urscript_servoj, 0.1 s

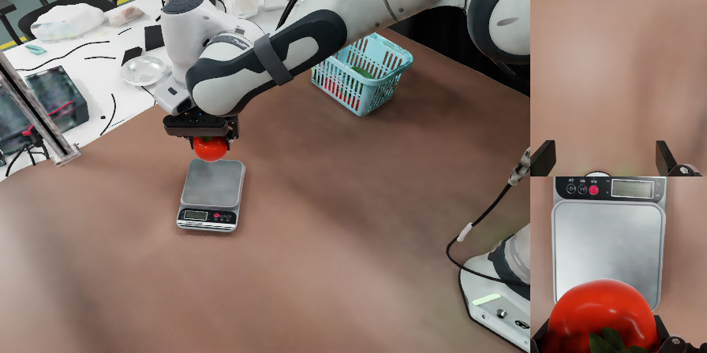R joints 5 36 20 -92 -15 126 -106, 644 -265 119, 2 -1 -100, 70 71 1, 80. L joints -3 -4 5 -93 -1 84 -9, 504 547 469, -9 -4 -100, 19 -98 2, 88. Camera 149 -3 739, 44 -39 -81, -67 -75 -1
servoj([0.0948, 0.6280, 0.3476, -1.6067, -0.2637, 2.2029, -1.8563]) # right
rq_move(23) # right
servoj([-0.0482, -0.0719, 0.0799, -1.6221, -0.0224, 1.4578, -0.1538]) # left
rq_move(0) # left

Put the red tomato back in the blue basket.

servoj([0.0512, 0.5195, 0.3586, -1.6467, -0.1983, 2.1238, -1.8429]) # right
rq_move(141) # right
